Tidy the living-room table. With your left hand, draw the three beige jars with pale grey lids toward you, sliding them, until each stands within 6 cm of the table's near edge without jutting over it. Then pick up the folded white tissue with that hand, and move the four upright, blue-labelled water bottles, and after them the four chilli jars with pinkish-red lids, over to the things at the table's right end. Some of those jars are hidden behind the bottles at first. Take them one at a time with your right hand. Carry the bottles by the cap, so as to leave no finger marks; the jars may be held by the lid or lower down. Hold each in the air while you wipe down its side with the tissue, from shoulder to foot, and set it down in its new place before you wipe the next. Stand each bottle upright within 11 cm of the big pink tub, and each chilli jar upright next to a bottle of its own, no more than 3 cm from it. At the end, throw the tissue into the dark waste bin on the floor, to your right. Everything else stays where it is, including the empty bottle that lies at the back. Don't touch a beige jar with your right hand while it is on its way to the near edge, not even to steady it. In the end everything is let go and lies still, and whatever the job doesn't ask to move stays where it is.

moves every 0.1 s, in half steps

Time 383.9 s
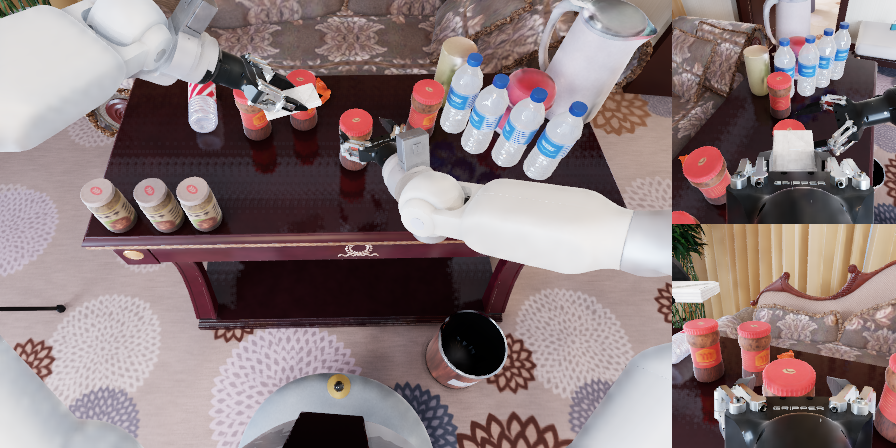C560 R513660402464535587592499538088e608594293 L487634393570566527536499407050e405561290

R489506515
R491504513
R491504513
R491504513
R491504511
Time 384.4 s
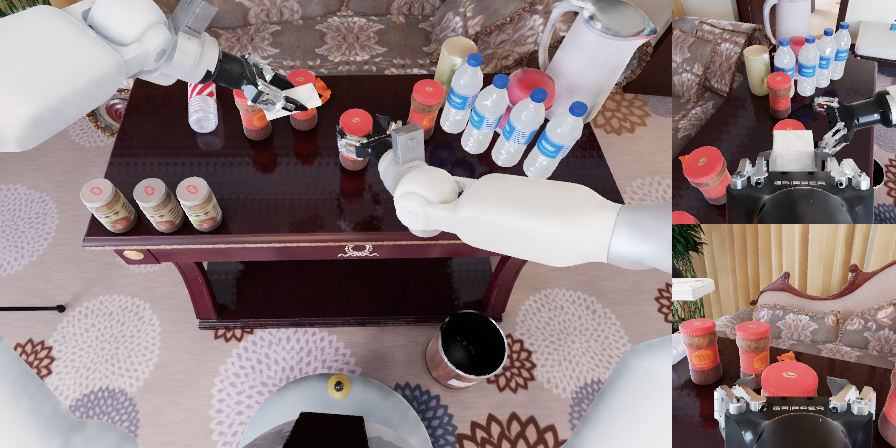C560 R512661405464535587592499538088e605595295 L487634393570566527536499407050e405561290

R495502506500498502460
R496502502500498502460
R498500500500500500460
R500500500500500500460
R500500500500500500460
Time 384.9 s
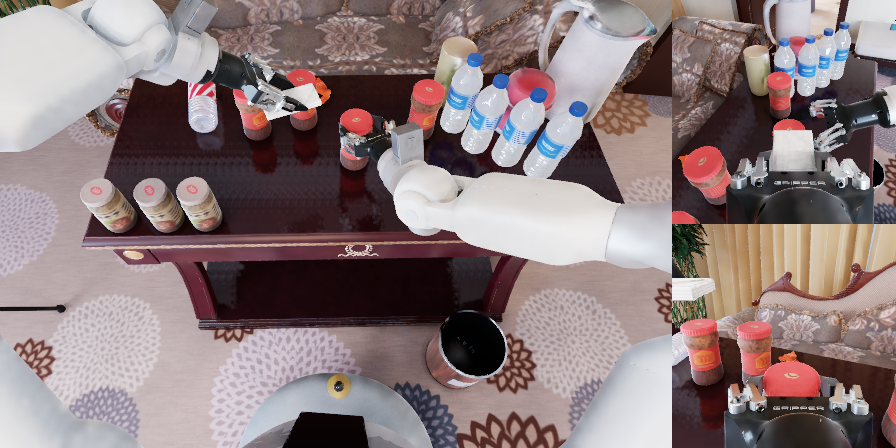C560 R511661405463535586592500539067e605595296 L487634393570566527536499407050e405561290

R500500500500500500460
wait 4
R500484500
R500466500
R498436502
R494412504
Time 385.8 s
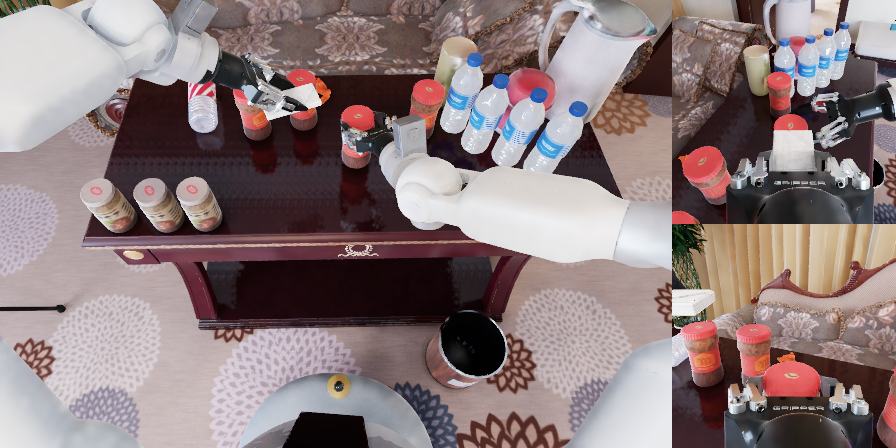C560 R512656405464537586592500539067e606592294 L486634393570566527536499407050e405561290

R494400504
R496402502
R496412502
R494424500
R496454500
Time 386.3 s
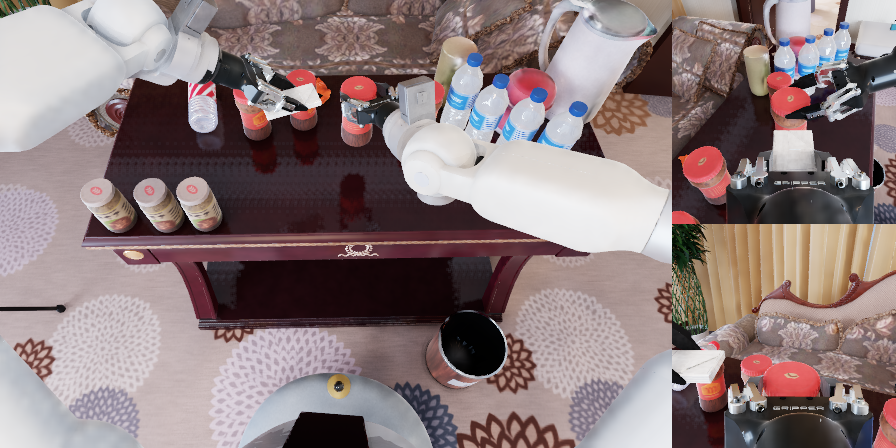C560 R511639405464536586592500539067e607585290 L486634393570566527536499407050e405561290

R498474502
R498488502
R498488502
R498488502
R498492502
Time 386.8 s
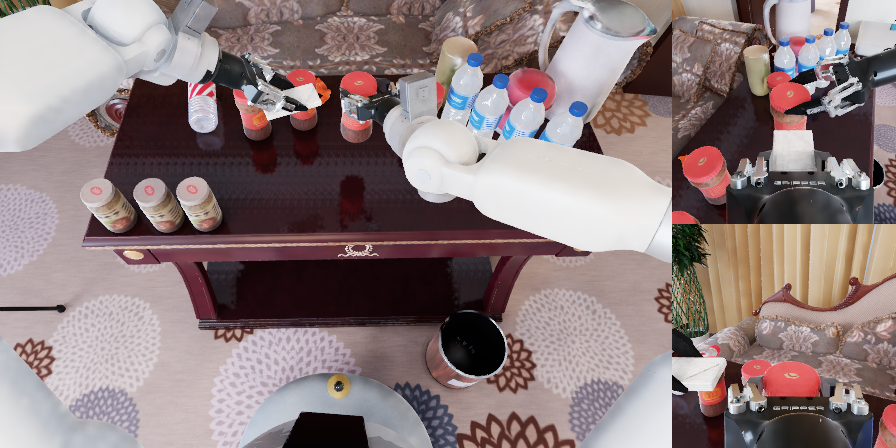C560 R511637405463535586592500539067e608585289 L486634393570566527536499407050e405561290

R498494500
hold
hold
hold
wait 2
L519516509
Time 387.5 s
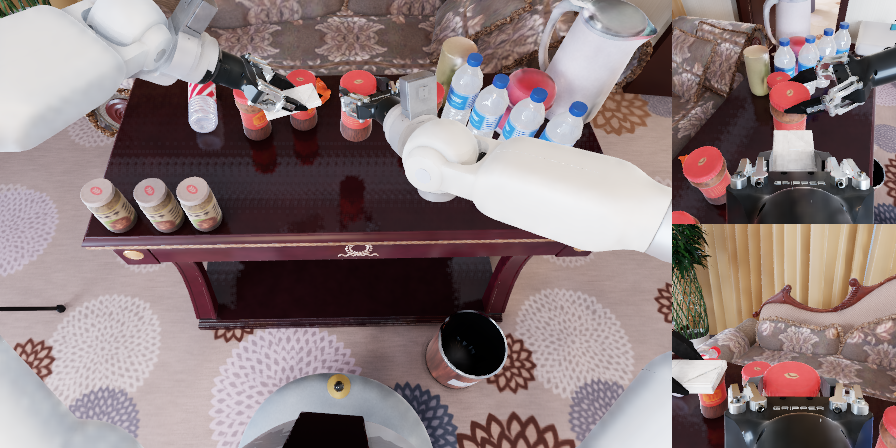C560 R511637405463535586592500539067e607585289 L487635393570567527536499407050e406561290

L535530515498498502490
L547532516
L548522518
L539512517
L533504515
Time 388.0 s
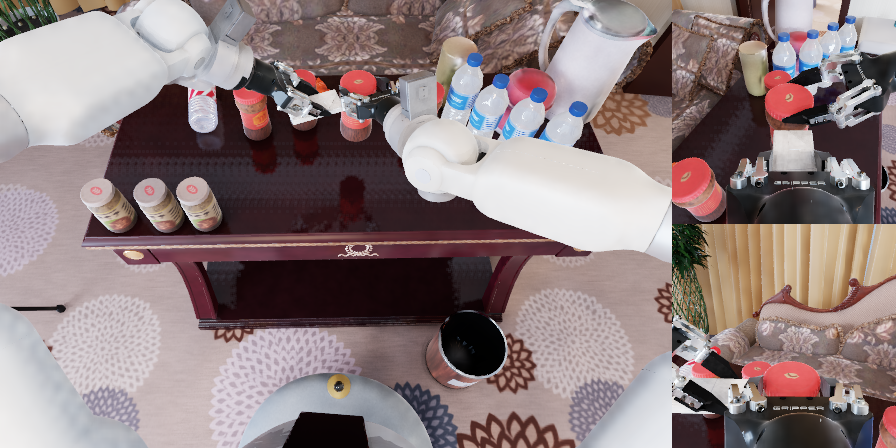C560 R511636405463535586592500539067e608585289 L497641397569568526537499407050e412563297

L519514513
L508530505
R494502498 L506550502
R494500496 L506566498
R494500496 L506568496
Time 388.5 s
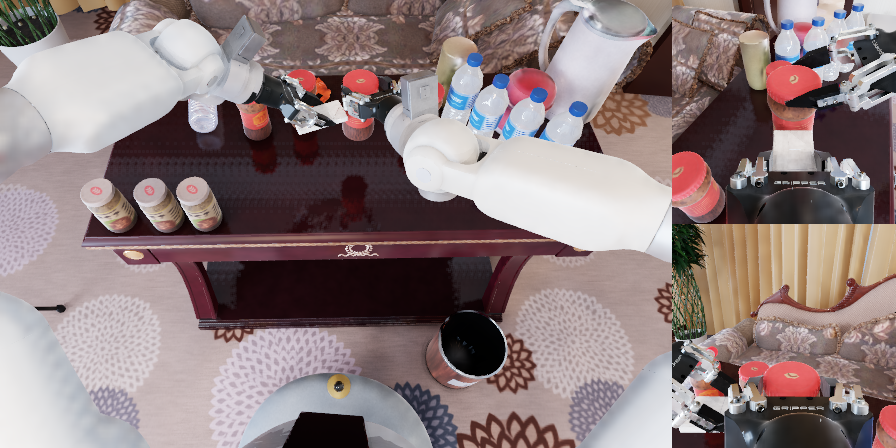C560 R512637405464535587592500538067e608585289 L499652398568568527537499407050e413567300

R494500496 L506556496
R496500498 L506542498
R496500498 L506524498
R496500498 L506520498
L506520500
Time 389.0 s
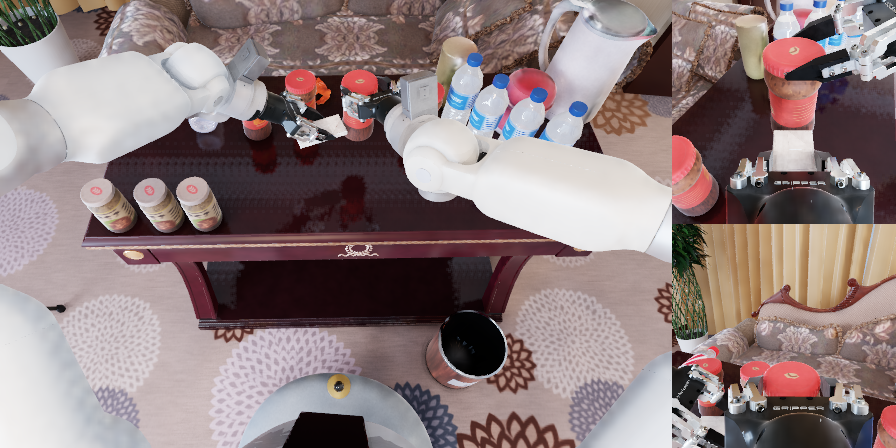C560 R512637405464535586592500539067e608585289 L499660398568568527537499407050e414571303

L508524499
L508518497
L506516500
L508514499
L508516499
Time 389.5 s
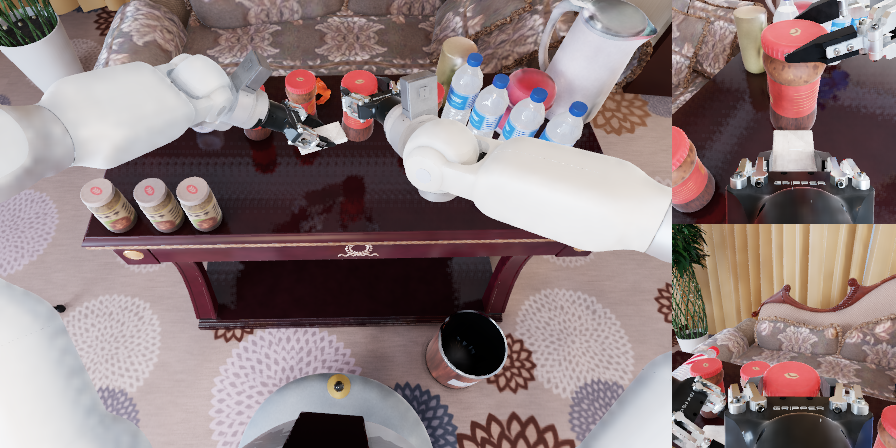C560 R512637405464535586592500539067e608585289 L499665398568568527538499407050e414573304

L508514499
L506508500
L506502500
L508498499
L508498499
L508498499
L506498500
L506498500
L506498500
L506498500
L504498500
L504498500
L504498500
L504498500
R518506501500506500490 L490482495
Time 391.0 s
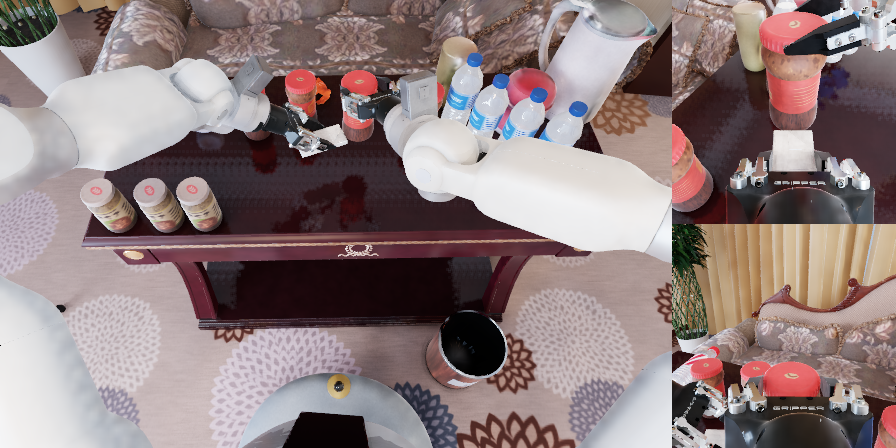C560 R511636405464535586592500539067e608585289 L499666398569568527537499407050e413573304

R538512501500512500490 L475468488
R560524501500516498490 L461454495500498500490
R581530508500520498490 L450456504498494502490
R585534507498522498490 L451456514500492502490
R583532505498522498490 L452454524500490502490
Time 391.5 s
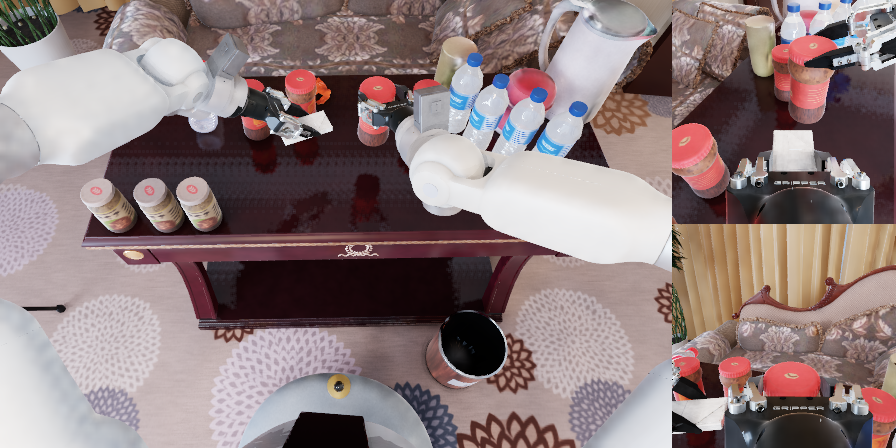C560 R522640404473534590596501528067e611587287 L490656398568568529540499408050e409569299

R581532506498520498490 L454454526500490500490
R583532503498520496490 L454450528500490500490
R585532503498520496490 L452452526500490500490
R583532503500520498490 L454450528502490500490
R585532503500522498490 L452452528500490500490
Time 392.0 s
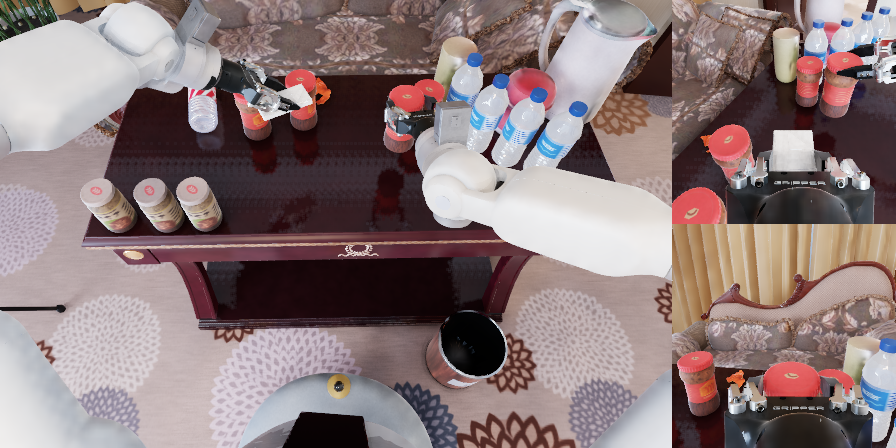C560 R537645405486534593599501514067e614589285 L480644404565568534547499412050e407566295

R583534503498522496490 L454452528500490500490
R581532506498520496490 L452450528500490500490
R583532507498522498490 L452450526500490500490
R585532513498524498490 L452450528500490500490
R584532515498522496490 L454450528500490500490
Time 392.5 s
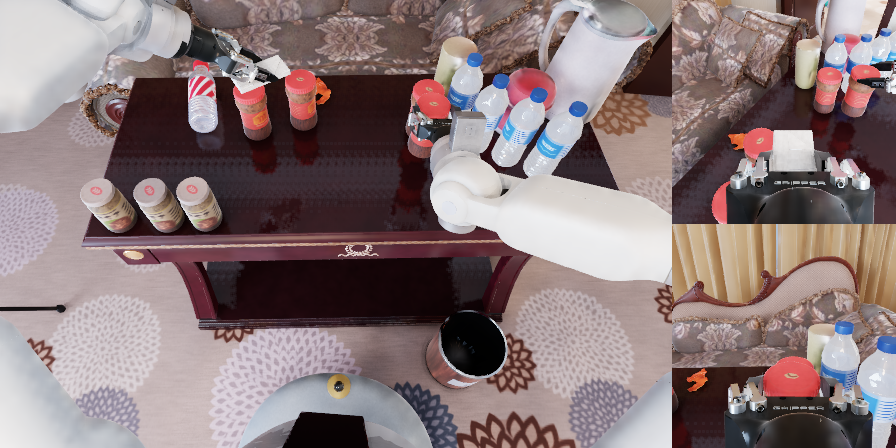C560 R551651406500534594600501499067e615591284 L470632410563568538553498415050e407564294

R559522509498516496490 L469470519502494500490
R551522512500514498490 L473472516502494500490
R551522516500514498490 L469474515498494500490
R555524516498514496490 L467468517500492500490
R543516509498510496490 L479480512
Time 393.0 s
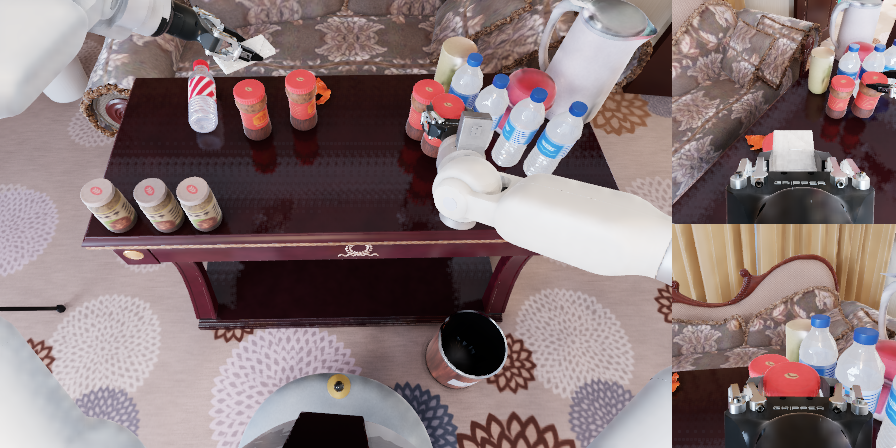C560 R558654409508534594600501491067e615593286 L464625414561568541557499418050e408563293

R532522503498508496490 L483486507
R528528502498506496490 L481486508
R526528502498506496490 L481486510500496500490
R526522502500506496490 L483490507
R526520502500506496490 L484490505498496500490
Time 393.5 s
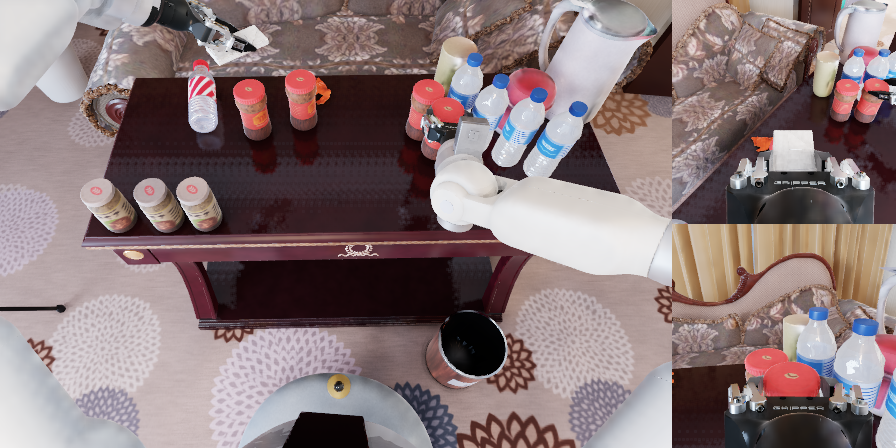C560 R559658410509534594600501490067e614594287 L462622416560568542558499419050e408563293

R528524502498506496490 L484490505
R528522502498506496490 L485490507500496500490
R526518500498506496490 L484494505
R526514500 L490496503e508492499
R526510500 L492496501e508492499
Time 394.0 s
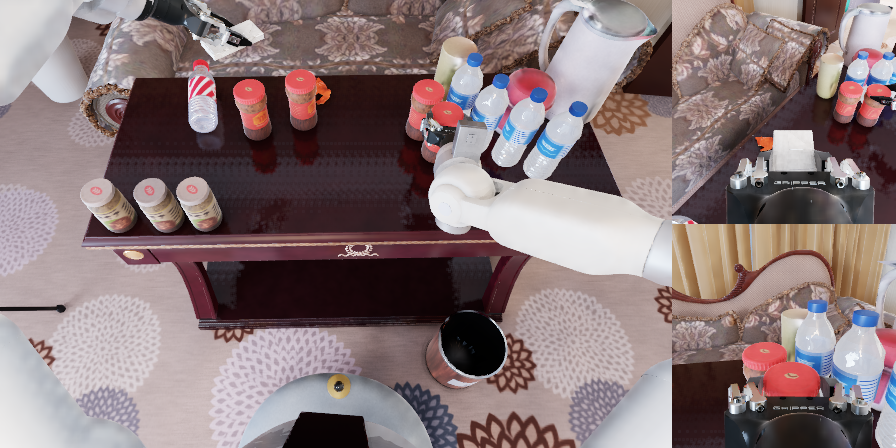C560 R560661410510535593599501489067e614595288 L460620417560568543560499420050e409562294

R526508500 L494498500
R524508500 L494498500
R524508500 L494498500
R518506501 L494500500
R512504499 L496500500
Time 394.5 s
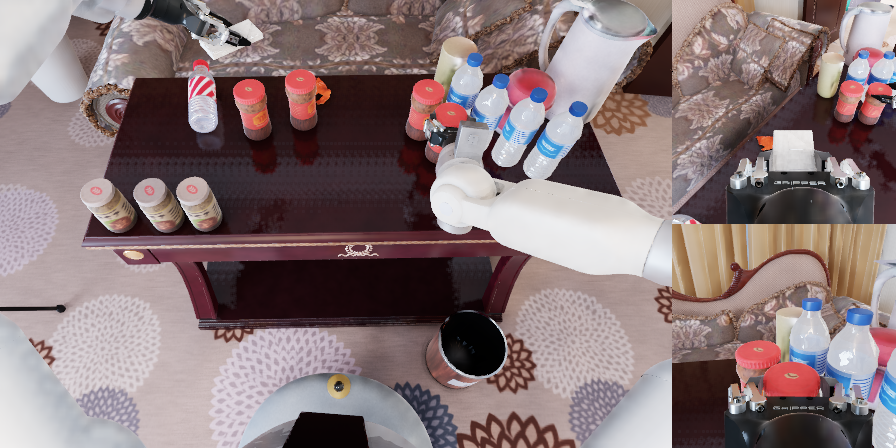C560 R562661410511535593599500488067e614595288 L460620417559568543560499420050e410562294

R508502499
R504502500
hold
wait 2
R502502500500500500514
R502502500500500500511
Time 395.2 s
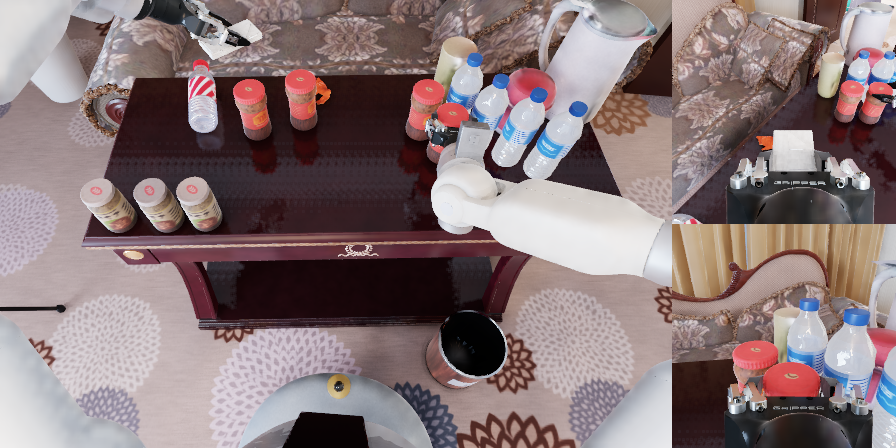C560 R563661410512535593599499487072e614595288 L459620417559568543560499420050e410562293

R500502500500500502508
hold
hold
hold
hold
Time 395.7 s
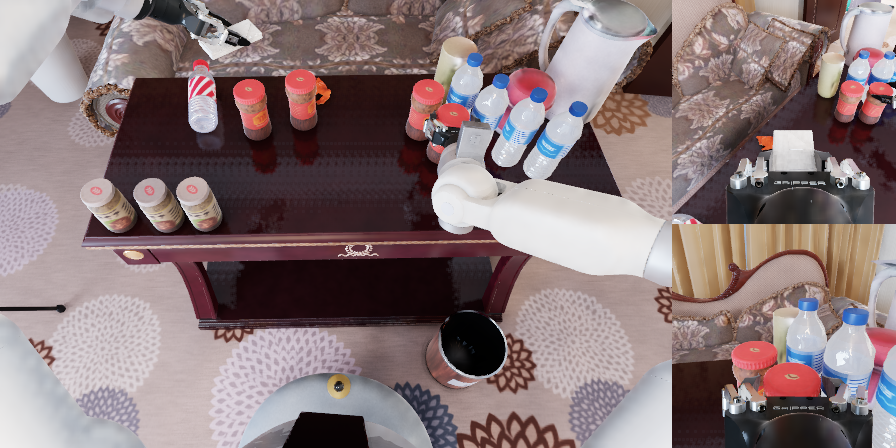C560 R563661410512535593599500487077e614595287 L459620417559568543560499420050e410562293

R497482486
R496462472
R494450470502500500511
R494454472502500500511
R497474482500498498508
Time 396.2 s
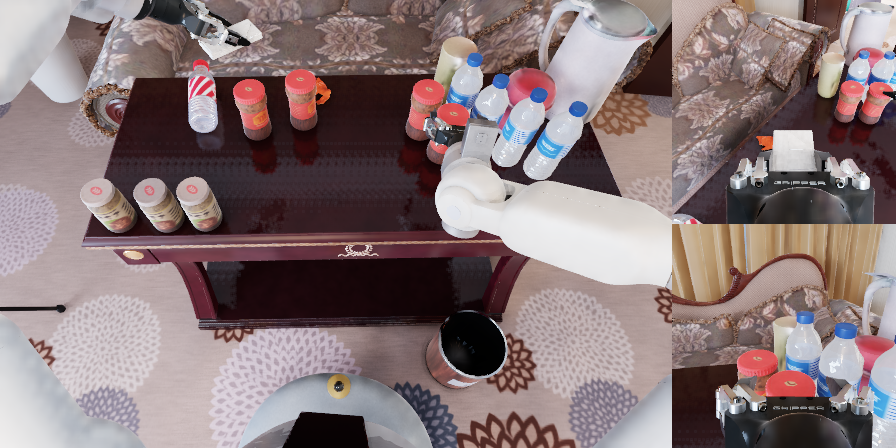C560 R562654404512535593599500487086e616592284 L459620417559568543560499420050e410562293

R498488494
hold
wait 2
R483498511500496500500e491498509
R433498538502484498500e471496532
R369500567502468498500e443496561
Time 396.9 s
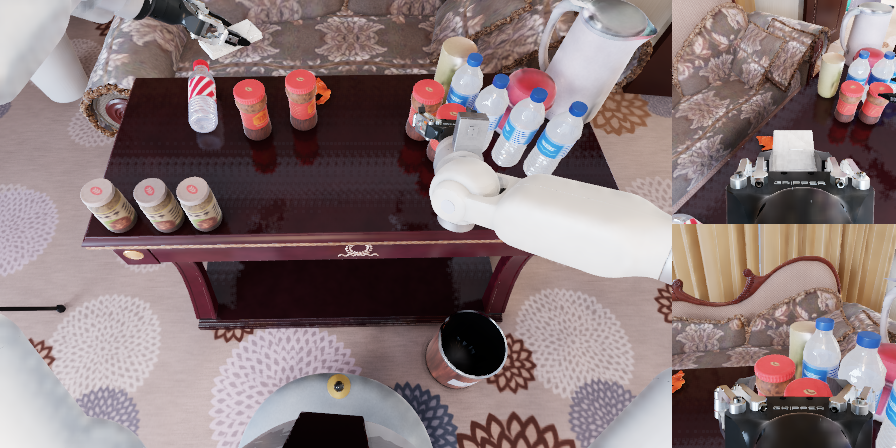C560 R552653409503534594600499497087e612591287 L459620417559568543560499420050e410562293

R314506579500454498500e418498577
R283508574500450498500e402504582
R270512557500450500500e392512581
R282514534500454500500e397516567
R325514516498464502500e414516549
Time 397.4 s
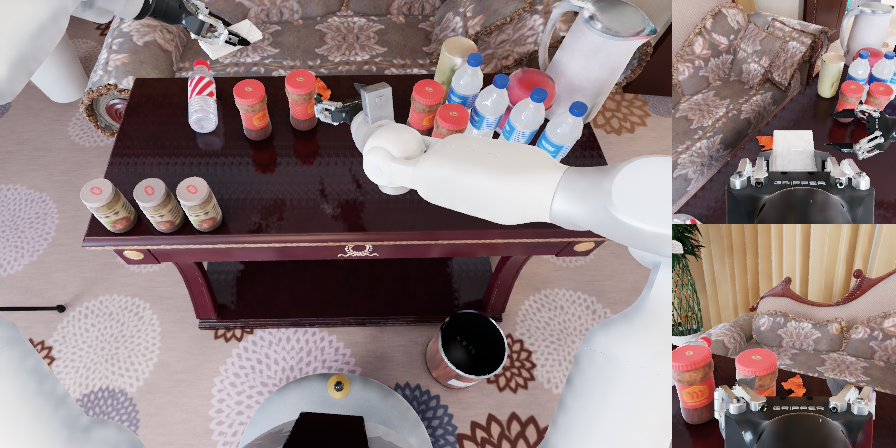C560 R496656421462535586591499541087e590593305 L459620417559568543560499420050e410562293

R390508507498478502500e446512528
R460502505500492500500e479506512
R494500504
hold
hold
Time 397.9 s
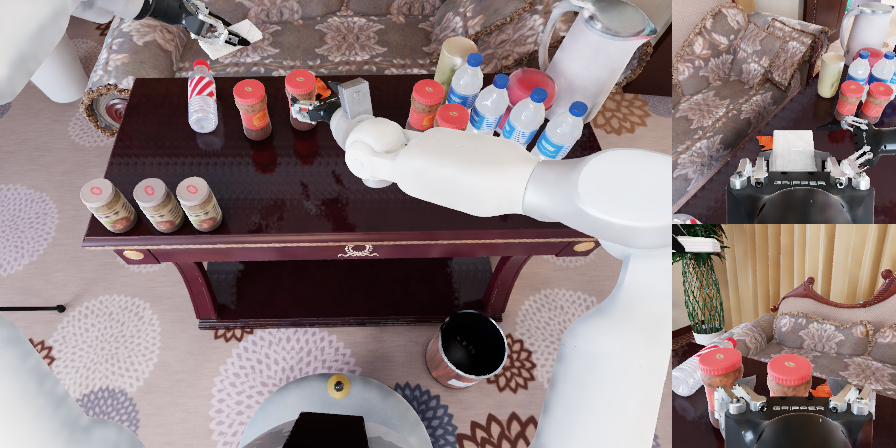C560 R487656422456535583588500547087e583594308 L459620417559568543560499420050e410562293

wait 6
R491506517
R483514534
R483516539
R487514535
R490510531
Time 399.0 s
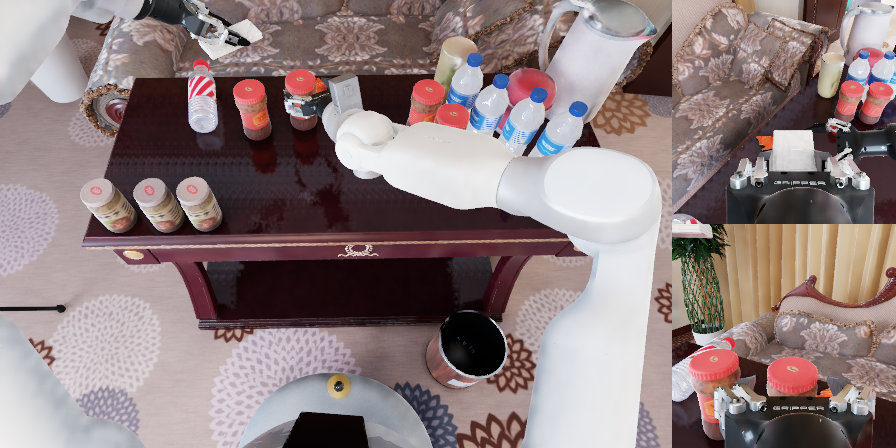C560 R483659429456535583588499547087e577598312 L459620417559568543560499420050e410562293

R495506516e495522506
R499504514e498522506
R499504516
R497504516
R493504513
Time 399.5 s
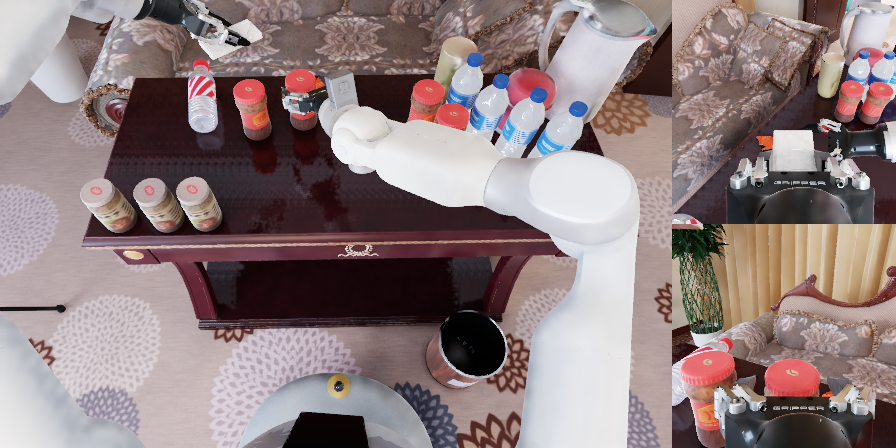C560 R481661433456535583588500547087e575602313 L459620417559568543560499420050e410562293

R495504512
R495504512e494522504
R497504510e498524504
R500502506500502502460
R502500504500502500460
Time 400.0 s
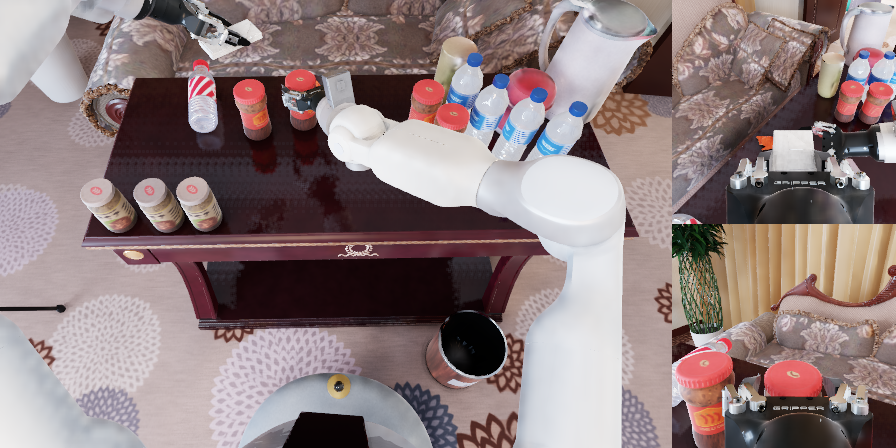C560 R480662435456535583588500547071e574605314 L459620417559568543560499420050e410562293

R502498502500500500460
R500498502500500500460
R502498502500500500460
R502498500500500500460
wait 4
R500478502
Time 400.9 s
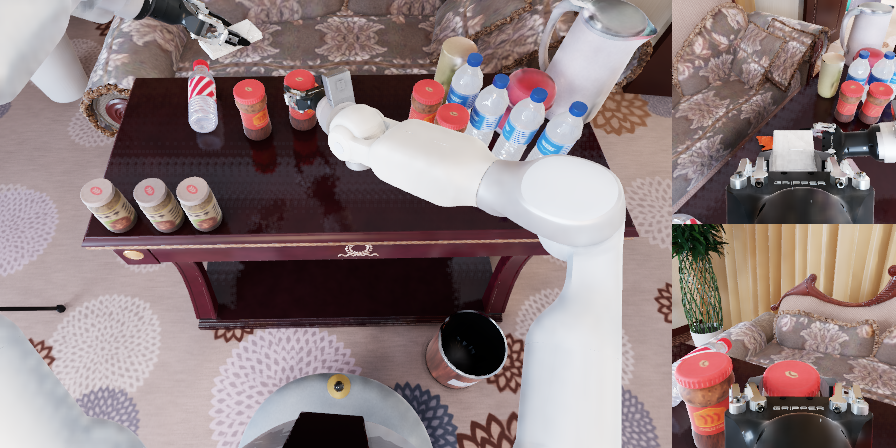C560 R480662435456536583588499547066e574605314 L459620417559568543560499420050e410562293

R500458502
R500424502502496502490
R498400504504492504490
R500386506504490504490
R500386504502488502490
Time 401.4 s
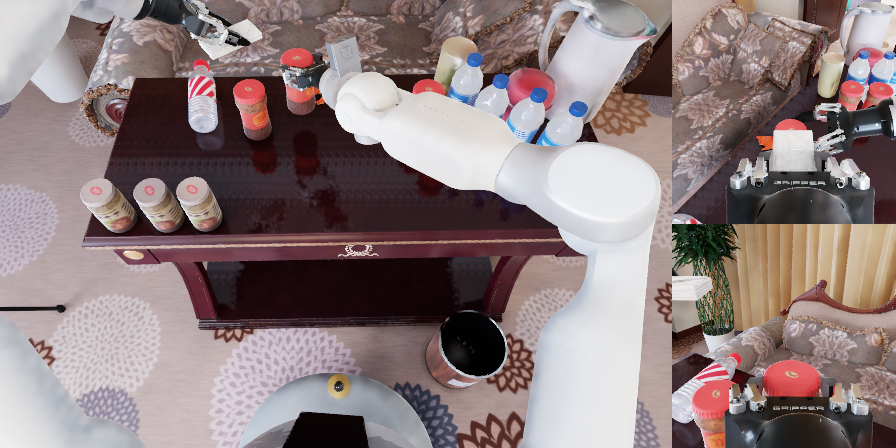C560 R480645434450537579585500553066e577597311 L459620417559568543560499420050e410562293

R502384506504488502490
R505384508504488502490e511472487
R505402508504490502490e507480491
R503414508504492504490
R502450506
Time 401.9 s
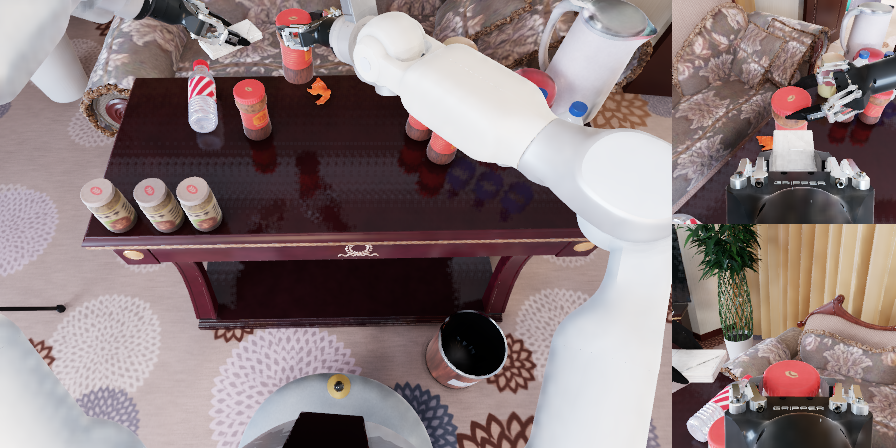C560 R480624434443536574579500561066e579590309 L459620417559568543560499420050e410562293

R502474506
R500490502
R498490502
R498490502
R498490502
R498492500
R498492500
R498494500
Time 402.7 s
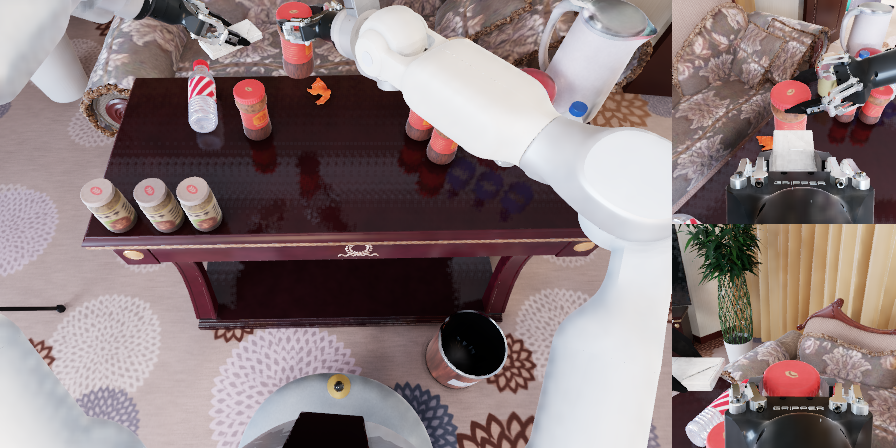C560 R480622435443535574579500561066e578590309 L459620417559568543560499420050e410562294

R500496500
hold
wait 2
L515514513
L530530524
L542534529498500502490
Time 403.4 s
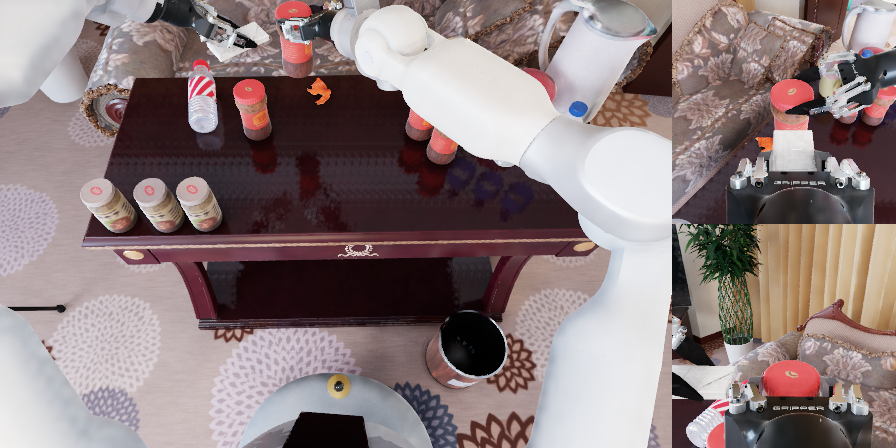C560 R480622435442535574579500562066e578589309 L462623419559568544560499420050e411563296

L543526531
L536510527
L530506524
L517516515
L508532505
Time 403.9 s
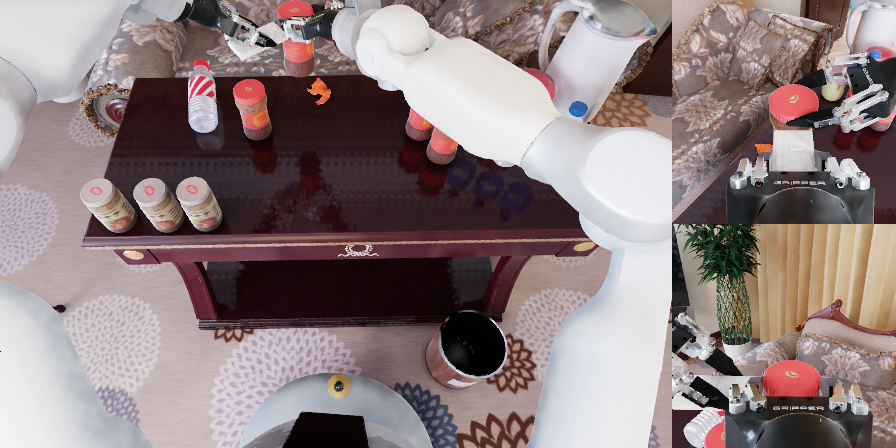C560 R481622435443535574579499561066e579589309 L469627425558568544560499420050e417567302

R494500498 L504556500
R494500498 L506568500
R496500498 L508570497
L508558497
L508546497
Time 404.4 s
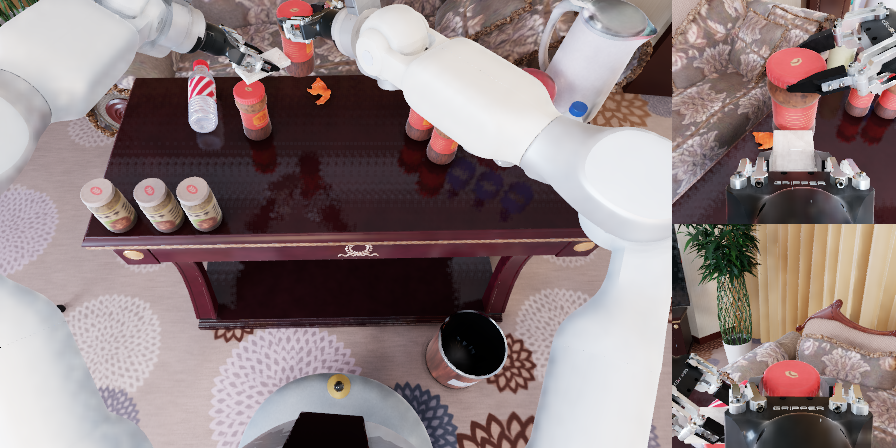C560 R481622435443535574579499561066e579589309 L469642426558569544561499420050e416571304

L508526497
L508522497
L506522500
L506526500
L506520500
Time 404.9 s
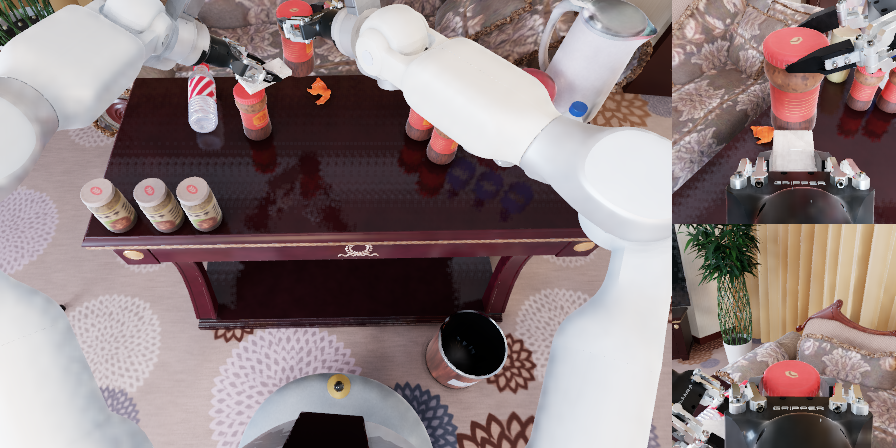C560 R480622435443535574579500561066e579589309 L469648425558569543561499420050e415573305

L506516500
L506516500
L508518499
L508518499
L508512497
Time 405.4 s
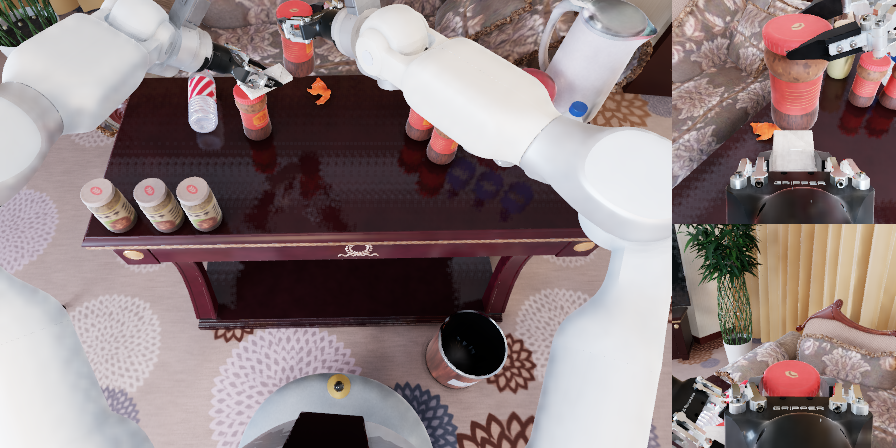C560 R480622435443535574579500561066e579589309 L469651426558569543561499420050e415575306

L508506497
L506502500
L506500500
L506500500
L506498500
L506498500
L506498500
L504498500
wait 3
R517508487500504500490 L496492496
R534514475500508500490 L491488493
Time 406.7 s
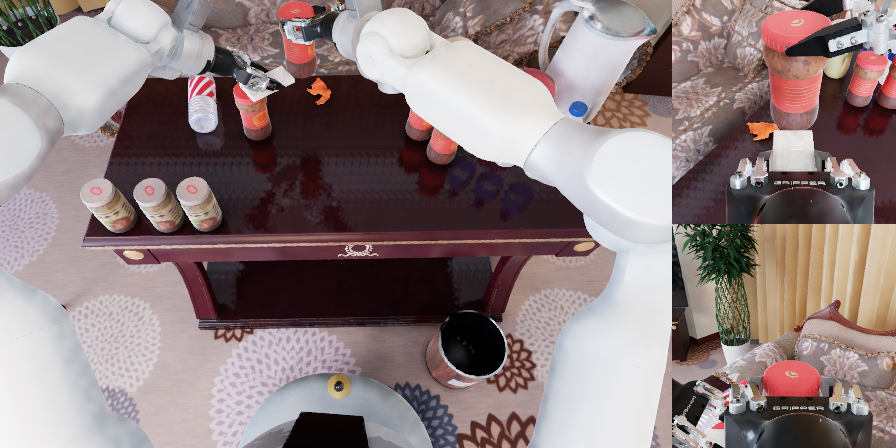C560 R482622433444534575580500560066e581589307 L471651425559568543560499420050e415574306

R549522466498510500490 L481482491
R557520465500512500490 L475486490
R566518467500514498490 L473494488
R564522467500514498490 L471496488
R562522467500512500490 L467496489
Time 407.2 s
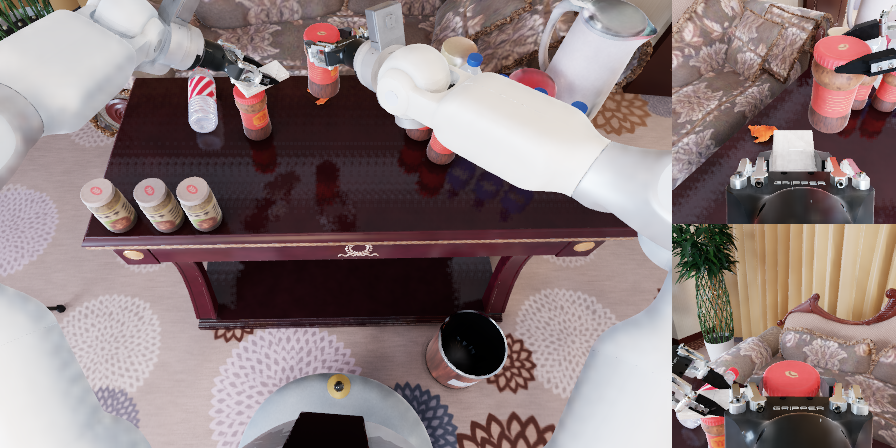C560 R495627424452535580586500551066e594589301 L468646423560567543560499420050e412572303

R564524467500512500490 L465496489
R566522467500514498490 L465496489
R563520465500514498490 L467496489
R561520465502512498490 L465498489
R563520465500514498490 L465500489
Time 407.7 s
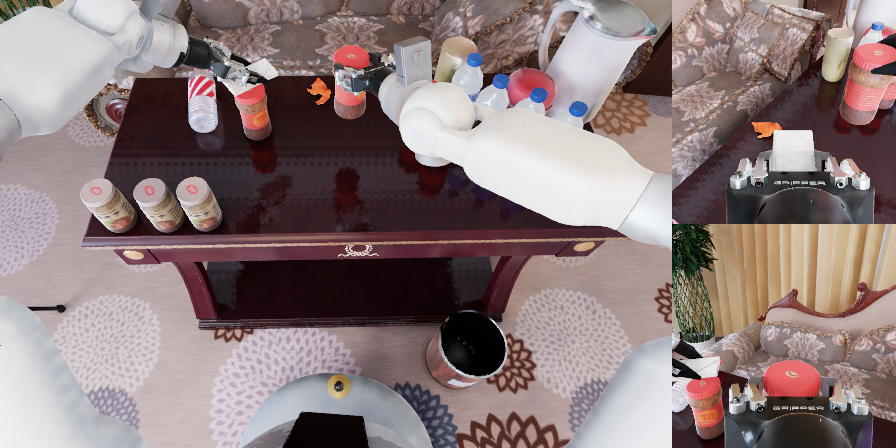C560 R508632416460535585590500543066e604590294 L463644420560567543560499420050e409570300

R565522465500514500490 L463500489
R561518463502512500490 L463500489
R563522463500512498490 L463500491
R561520463500512498490 L463500489
R563520463500514498490 L463498489
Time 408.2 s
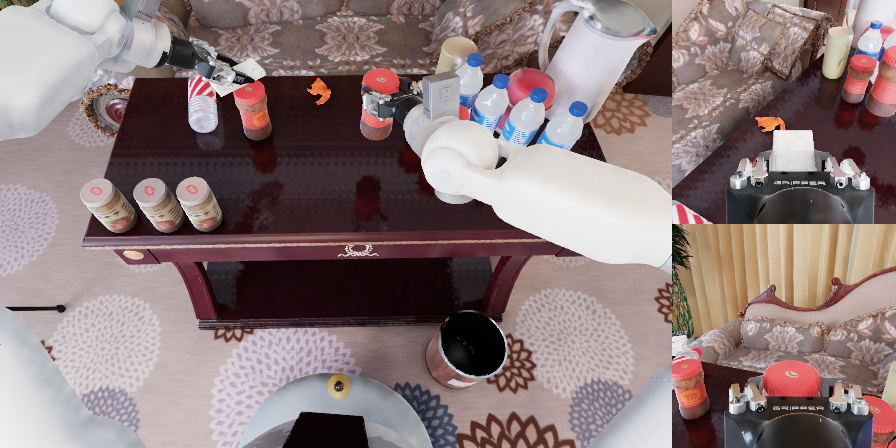C560 R523637405470535589595500532066e615592285 L457642418560568543560499420050e406569297

R563522463500514498490 L463500491
R561520463502512500490 L465500491
R563520465502514500490 L463500489
R566522467500514498490 L463498489
R562520467500514498490 L463500489
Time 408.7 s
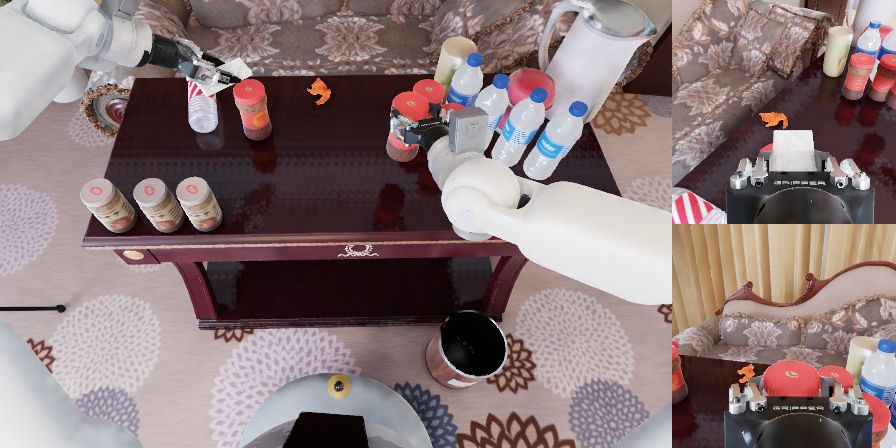C560 R537642395480535592598500521066e623595276 L451640416560568543560499420050e403568294

R568520470500514498490 L465500489
R566522473500514498490 L463500489
R572522478500516500490 L465500489
R571524480500514500490 L463500491
R575526488500516498490 L463498491
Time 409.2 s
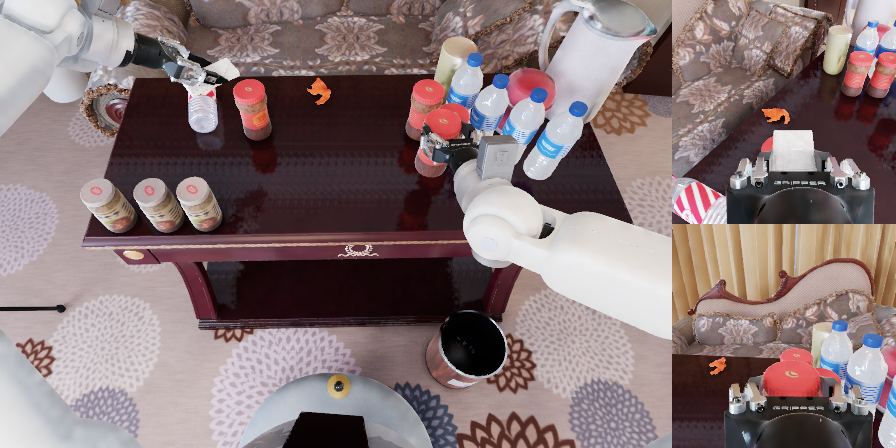C560 R553647389491535593600500510066e629598268 L445638413560568543559499420050e401568292

R576528494500518498490 L461498491
R574528502500516498490 L461498491
R575528508500516498490 L463498489
R576526520500518498490 L463498489
R574526526500518498490 L463498491
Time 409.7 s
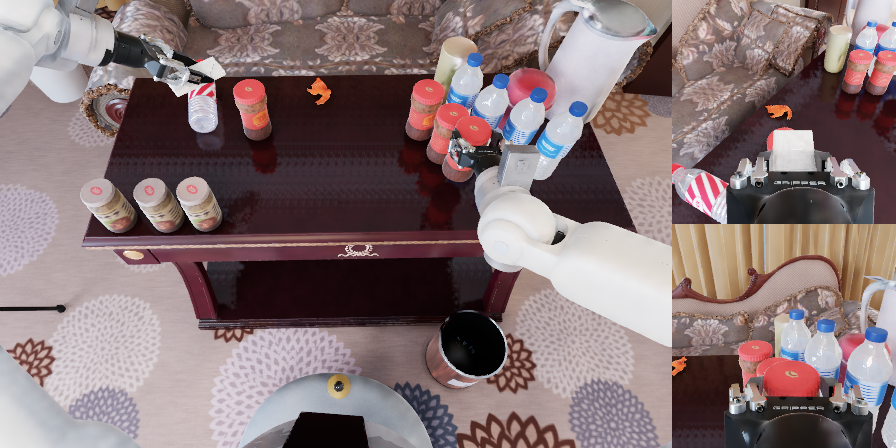C560 R569652391503535594600500496066e631601265 L439636411560568543559499420050e398567289

R550518518500510498490 L471504494
R540516519500508498490 L473502494
R542514523500510498490 L473502492
R544516525500510498490 L473502492
R529512516500506498490 L478504496
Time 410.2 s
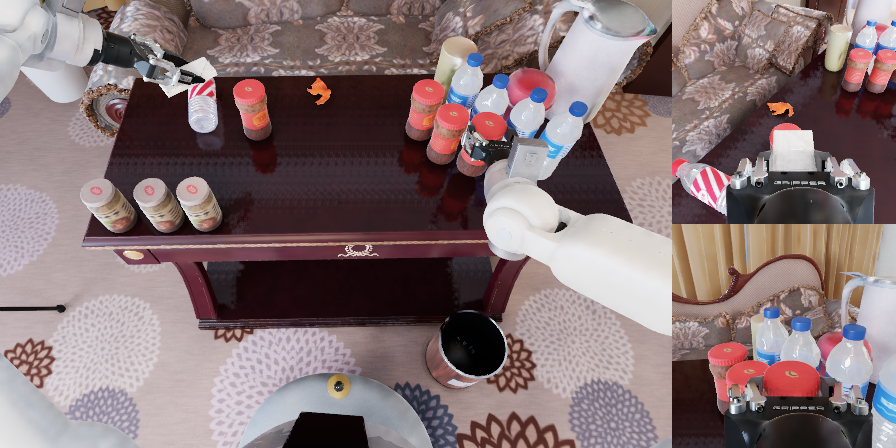C560 R577655396510534593599500490066e630602266 L436635410560568543560499420050e397567288

R521520508 L480504496
R514524505498504500490 L478504496
R514526503 L477504494
R512520503 L480504496
R514520503 L480506496
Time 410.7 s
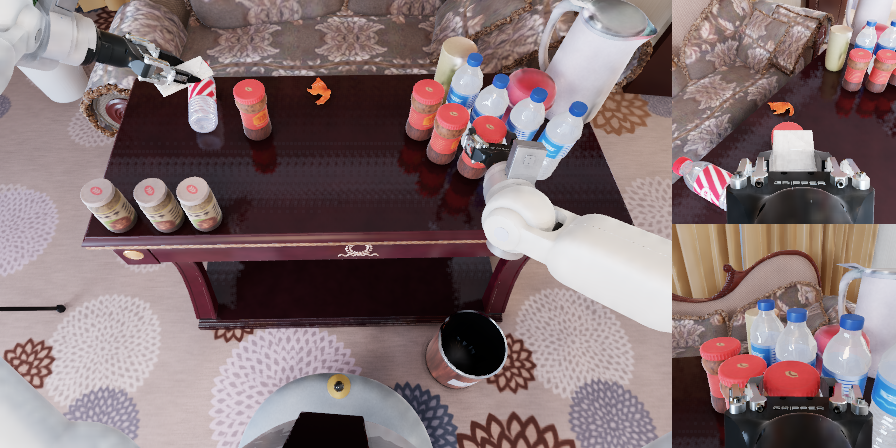C560 R578659397511535593599501488066e630603268 L435634410560568543560499420050e397567287

R512520503 L480506496
R512520503 L480504496
R512518501 L482504495
R510512501 L484506497
R510506501 L486508497
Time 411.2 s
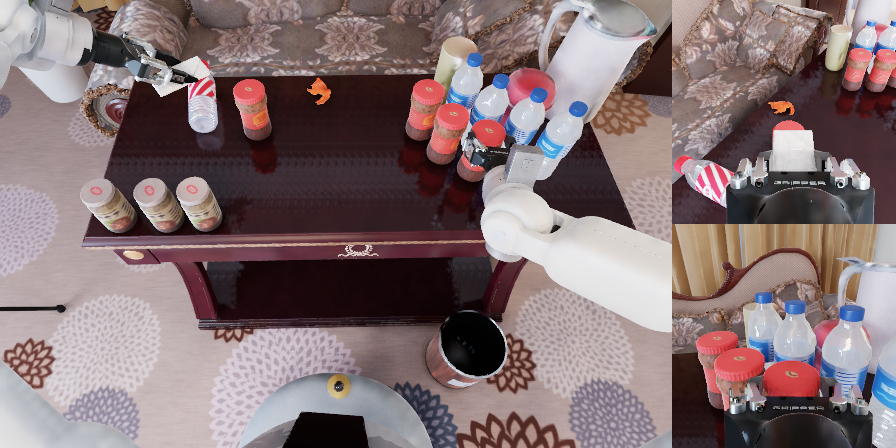C560 R579661398511535593599501488066e629603268 L433634409560568543560499420050e396567287

R508504501 L486508497
R510504499 L486508497
R510504499 L490504499
R510504499 L494502498
R508504499 L496502498
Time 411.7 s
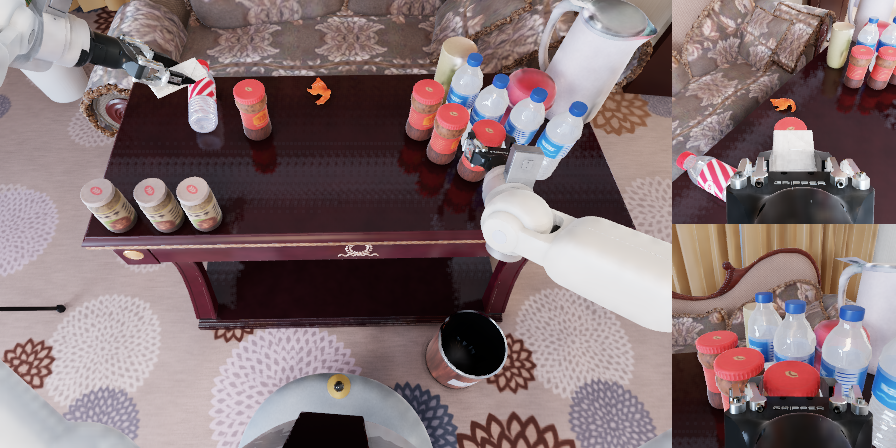C560 R579662398511535593599500488066e629603268 L432634409559568543560499420050e396567287

R508502499
R504502500
hold
hold
hold
hold
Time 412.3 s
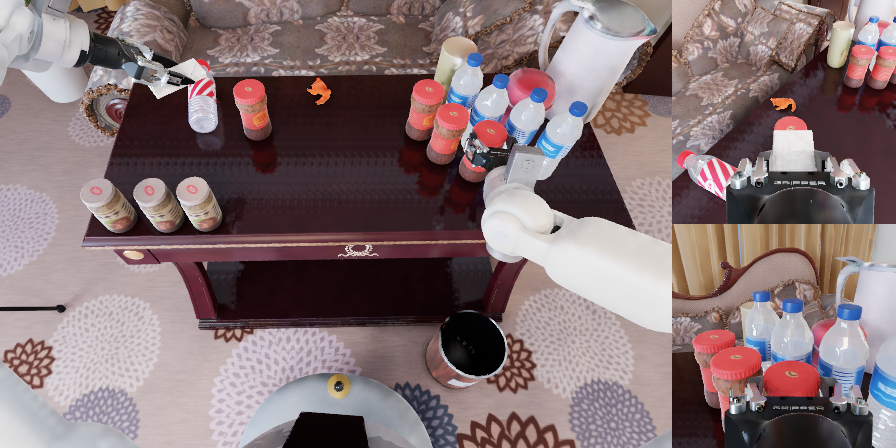C560 R580662398511535593599500488066e629604268 L432635409559568543560499420050e396567287

R500500500500500498514
R500500500500500500512
R498500500500500500510
hold
hold
